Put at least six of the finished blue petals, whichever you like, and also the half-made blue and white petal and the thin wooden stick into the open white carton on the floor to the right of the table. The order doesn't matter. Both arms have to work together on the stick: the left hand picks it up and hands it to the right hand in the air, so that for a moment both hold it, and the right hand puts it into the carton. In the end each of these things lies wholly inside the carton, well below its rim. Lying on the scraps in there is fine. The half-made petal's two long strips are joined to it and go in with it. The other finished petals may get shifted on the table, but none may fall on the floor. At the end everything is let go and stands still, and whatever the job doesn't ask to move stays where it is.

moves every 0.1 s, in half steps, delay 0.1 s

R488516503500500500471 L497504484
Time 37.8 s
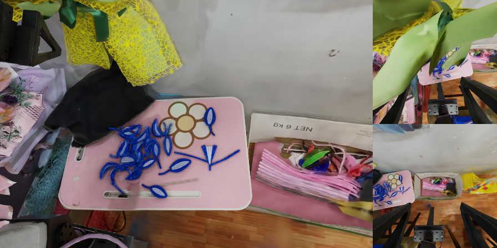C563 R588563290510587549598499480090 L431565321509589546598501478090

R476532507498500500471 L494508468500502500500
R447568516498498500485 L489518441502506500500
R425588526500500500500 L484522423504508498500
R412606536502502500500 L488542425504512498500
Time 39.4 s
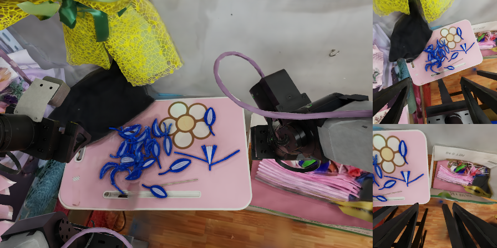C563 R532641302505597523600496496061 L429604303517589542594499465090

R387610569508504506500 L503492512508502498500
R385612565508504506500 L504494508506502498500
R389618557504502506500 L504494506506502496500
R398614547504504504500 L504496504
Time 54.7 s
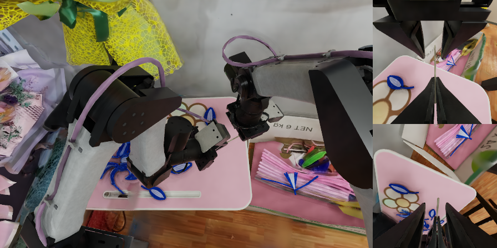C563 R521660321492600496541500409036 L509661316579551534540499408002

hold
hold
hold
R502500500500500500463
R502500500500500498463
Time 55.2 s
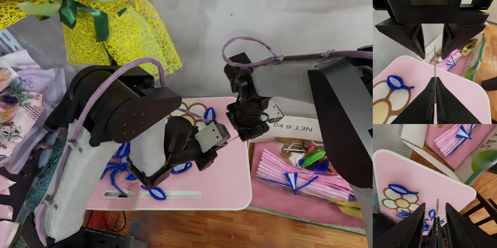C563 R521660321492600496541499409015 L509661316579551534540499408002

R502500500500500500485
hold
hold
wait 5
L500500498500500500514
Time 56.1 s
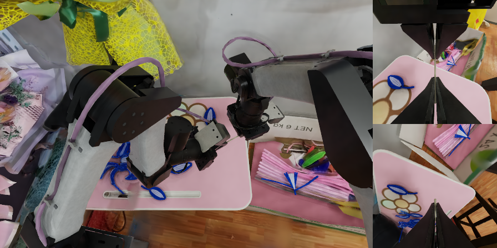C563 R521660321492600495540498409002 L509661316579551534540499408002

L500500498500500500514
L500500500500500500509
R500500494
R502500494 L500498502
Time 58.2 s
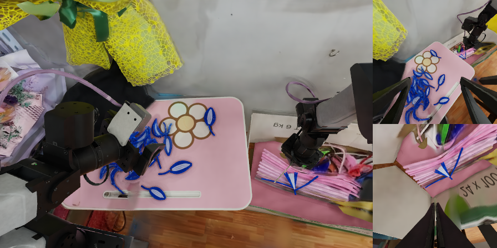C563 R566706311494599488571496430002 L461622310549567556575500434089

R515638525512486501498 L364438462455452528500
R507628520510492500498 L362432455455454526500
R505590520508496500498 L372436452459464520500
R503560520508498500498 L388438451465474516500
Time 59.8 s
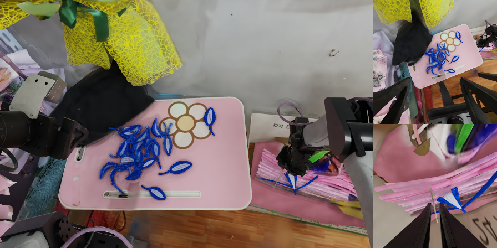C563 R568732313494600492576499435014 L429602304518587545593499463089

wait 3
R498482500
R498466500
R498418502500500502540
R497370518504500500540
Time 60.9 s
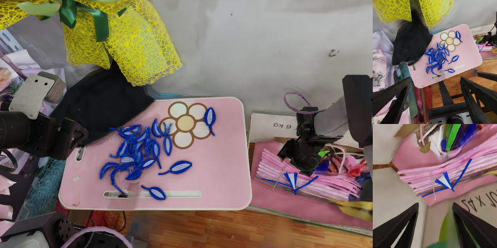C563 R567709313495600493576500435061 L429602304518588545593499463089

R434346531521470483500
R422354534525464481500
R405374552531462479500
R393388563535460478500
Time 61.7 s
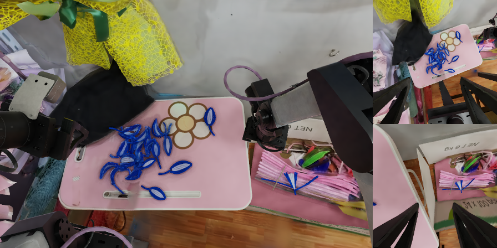C563 R536677325507598519596499471061 L429602304518588545593499463089

R361472602546468492500
R362492590540470492500
R378506574530478493500
R389508567524484495500
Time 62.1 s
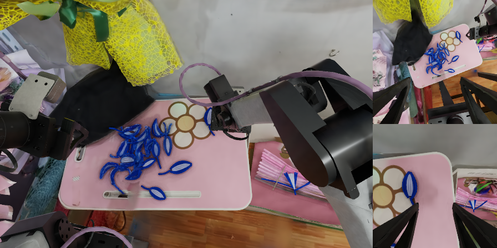C563 R510675340503591541600500492061 L429602304518588545593499463089

R424508550518494497500
R452510534510498496500
R483508513504502496500
R496504504
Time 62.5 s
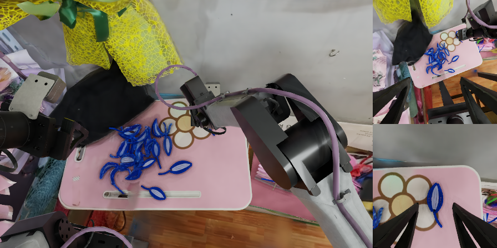C563 R500678347501588547600501496061 L429602304518588545593499463089

R500496502
R498492504
R498492506
R496492506
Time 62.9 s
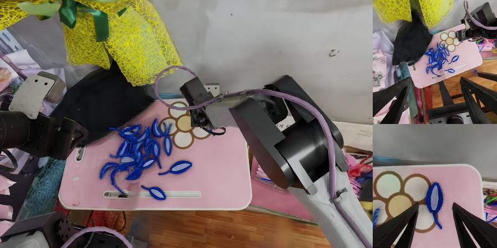C563 R500679347502588547600499496061 L429602304518587545593499463089

R496492506
R494492504
R494492504
R494494504
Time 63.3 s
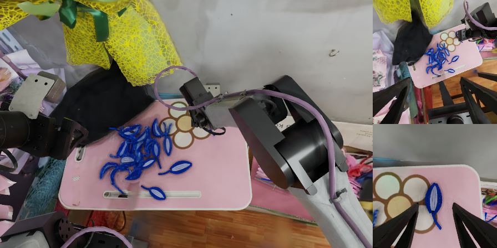C563 R500678347504588547600498495061 L429602304518587545593499463089

R496494504
R496494506
R498494504
R498496504
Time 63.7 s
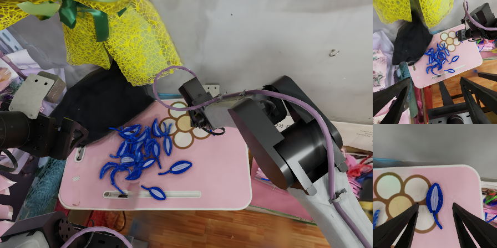C563 R500678347503588548600499495061 L429602304518587545593499463089

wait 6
R500508504500502500500
R502520506
R502530508500506500500
R506546504498508498500
R512554497496506496500
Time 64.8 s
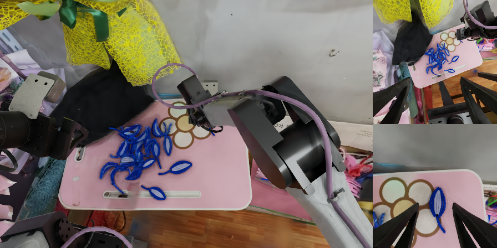C563 R498679350503587550600501493061 L429602304518587545593499463089

R512554491496504496500
R513546487494502496500
R513540489496502498500
R511536486494502498500
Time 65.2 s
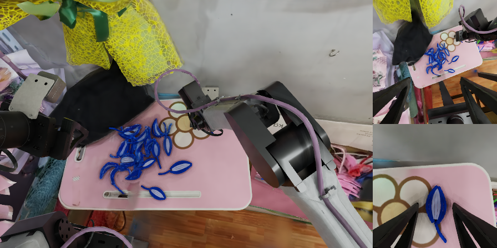C563 R500684349504587548600499492061 L429602304518587545593499463089

R511536484494502496500
R513538483494502496500
R515544479492502496500
R515540479492500496495
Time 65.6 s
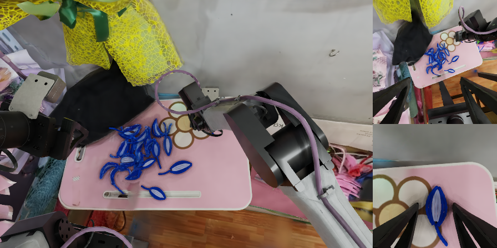C563 R499685349504587549600500491061 L429602304518587545593499463089

R515536479492500496495
R515530481492500496494
R513524483492500496494
R515526483492500496494
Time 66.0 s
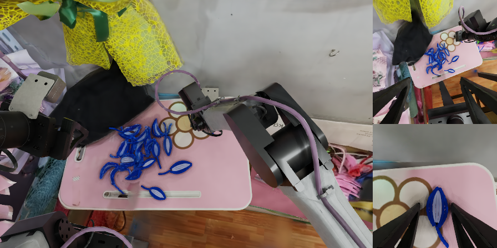C563 R499685349504587550600500491053 L429602304518587545593499463089

R515526483492500496494
R513526483492500496494
R513524483492500496494
R513524483492500496494
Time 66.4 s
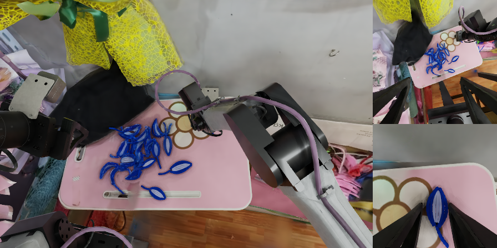C563 R499685349504587550600500491045 L429602304518587545593499463089

R513524483492500496494
R513524483492500496494
R513524483492500496494
R513524483492500494494
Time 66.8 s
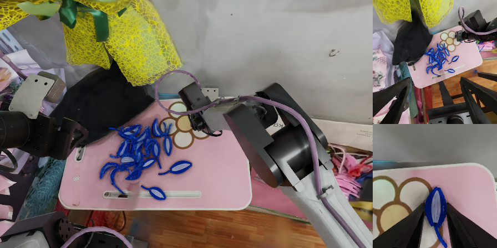C563 R499685349504587550600501491037 L429602304518587545593499463089

R511524480492500494494
R511524480492500496495
R513522483492500496495
R515524483492500496507
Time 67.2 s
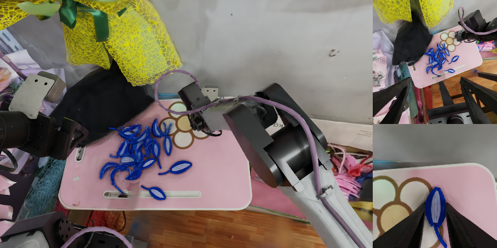C563 R499685350504587550600501491036 L429602304518587545593499463089

R507492488494500496500
R500462496496500498500
R541438476
R582412460
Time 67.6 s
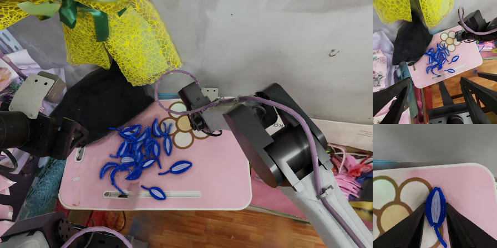C563 R499685349504587549600500491036 L429602304518587545593499463089

R621410444496498500500
R630412466502496506500
R621426486509492512500
R613442487511488515500
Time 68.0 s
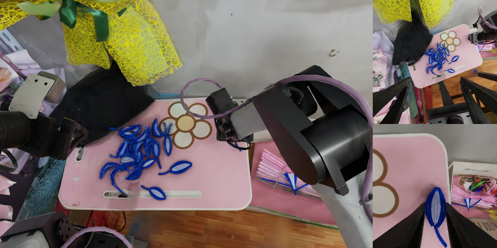C563 R526680331511593535599492489036 L429602304518587545593499463089

R605474483509486514500
R601498485509484514500
R586532496509482514500
R574560504511482513500
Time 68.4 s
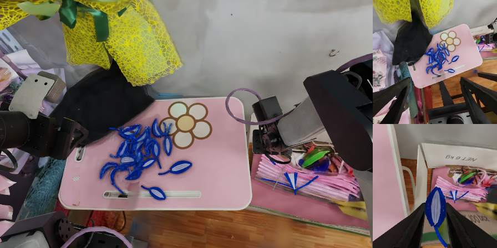C563 R548684320508595529599495490036 L429602304518587545593499463089

R554598509510482510500
R540626500506482508500
R519636513510484506500
R508632536518486507500
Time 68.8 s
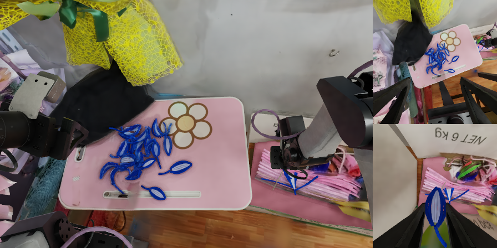C563 R559708312504597523600497494036 L429602304518587545593499463089

R498618552522490505500
R493608554522492505500
R492572552520494505500
R492544546518496505500
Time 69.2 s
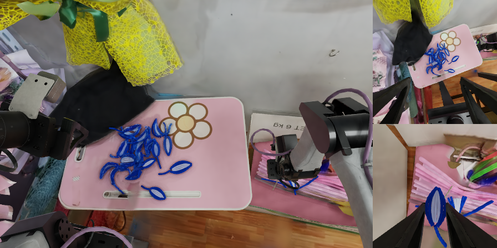C563 R559731313503596526600498497036 L429602304518587545593499463089

R494508542514496505514
R494490544514496505514
R494482540514496505509
R494482534512498505500
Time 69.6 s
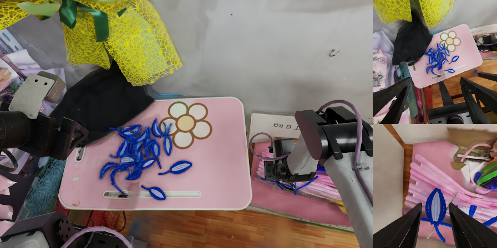C563 R559734314503596528600498497049 L429602304518587545593499463089

R494482532510498504500
R495482530510498504500
R497484528510498502500
R497484526508498502500
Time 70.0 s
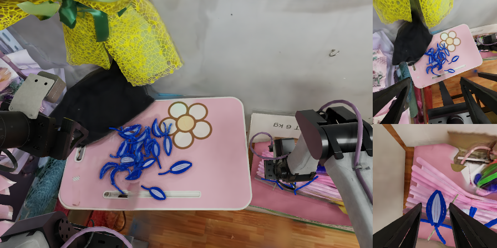C563 R559734316501595530600499498049 L429602304518587545593499463089

R497486522506498500500
R497488516
R499488514
R499488514
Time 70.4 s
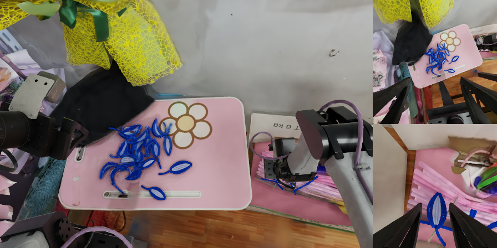C563 R558734317501595531600500499049 L429602304518587545593499463089

R499490512
R500494508
hold
hold
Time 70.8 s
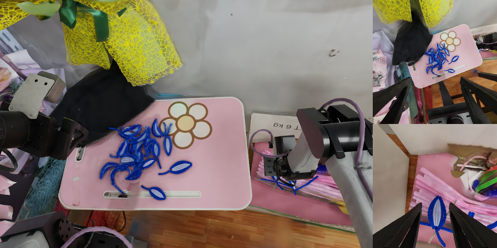C563 R558732319501594533600500499049 L429602304518587545593499463089

R500502496
R498502496
R498502496
hold
R500502496
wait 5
R500482498
R500462498
R498412502500502500513
R497368518504502500513
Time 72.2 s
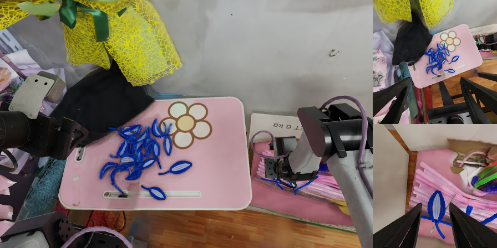C563 R559728315501595530600500499055 L429602304518587545593499463089

R487336523506494502507
R477328525506486502500
R455340510502460500500
R436354491496436500500
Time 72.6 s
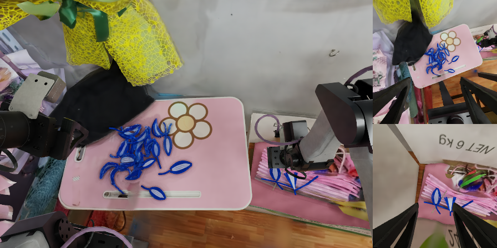C563 R557699320499594534600500504062 L429602304518587545593499463089

R407374474490412498500
R388388463486396495500
R364414454486384495500
R354436445484378493500
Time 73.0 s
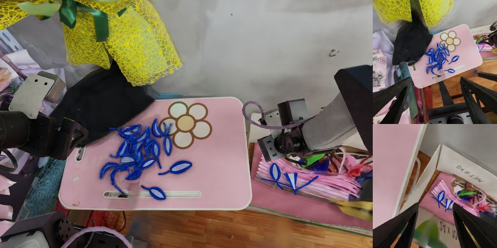C563 R541678320485594531588498548062 L429602304518587545593499463089

R349464443484376493500
R346476447486376491500
R342486448488378491500
R340500444488380491500
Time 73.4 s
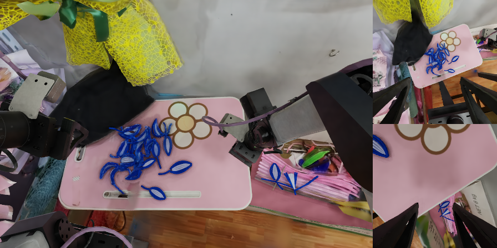C563 R514670316474595516543496590062 L429602304518587545593499463089

R345520437486388489500
R355538427483396485500
R375546424483420485500
R389546433483438487500
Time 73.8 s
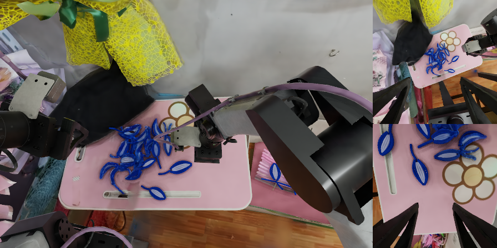C563 R489670314471596505496494600062 L429602304518587545593499463089

R431548443484464489500
R464552456484482489500
R498546464484494491500
R511538475486498491500
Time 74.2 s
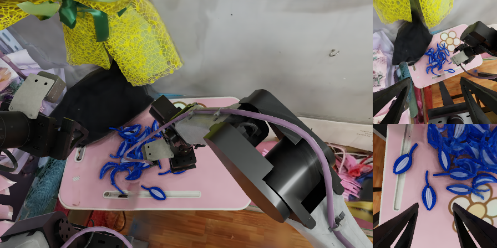C563 R473673308473596498475495597062 L429602304518587545593499463089

R513530481488498493500
R509524484490500496500
R507524486492500496500
R509526484492500496500
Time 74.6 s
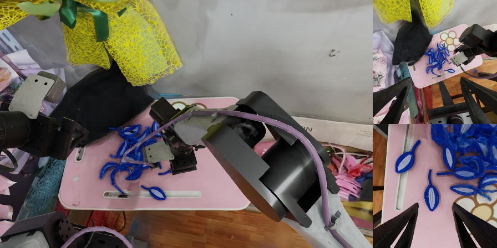C563 R474674307475597496474498597062 L429602304518587545593499463089

R509522484492500498500
R505514488494500498500
R500504494
hold
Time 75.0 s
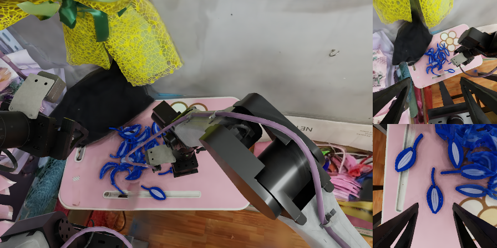C563 R475677306476597493474501597062 L429602304518587545593499463089

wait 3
R502510500500498500500
R502522498500496500500
R504532496500494500500
R506538494500492500500
